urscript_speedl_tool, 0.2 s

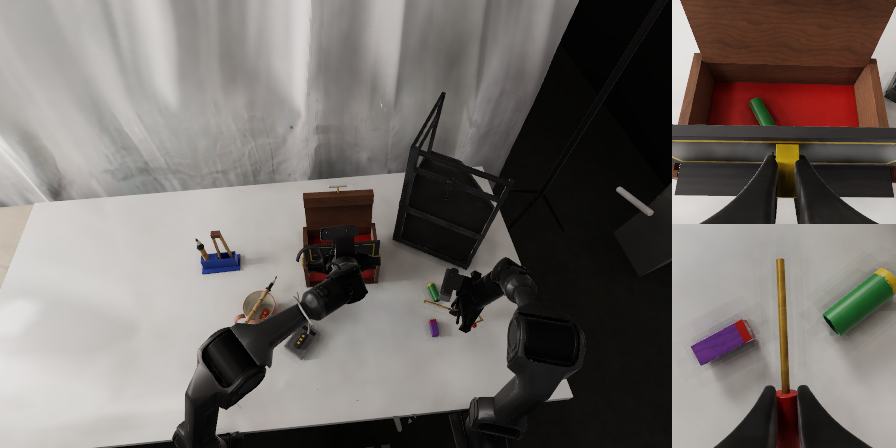R 291 1001 419, -30 95 5, 36 6 93, 13. L 4 871 506, -4 72 69, 100 -1 7, 12. Camera 1057, -1 82 57, 100 1 0

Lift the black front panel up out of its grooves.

speedl(in_tool([0.000, 0.000, 0.000, 0.00, 0.00, 0.00]), a=5) # right
rq_move(255) # right
speedl(in_tool([0.004, -0.004, 0.001, 0.00, 0.00, 0.00]), a=5) # left
rq_move(255) # left
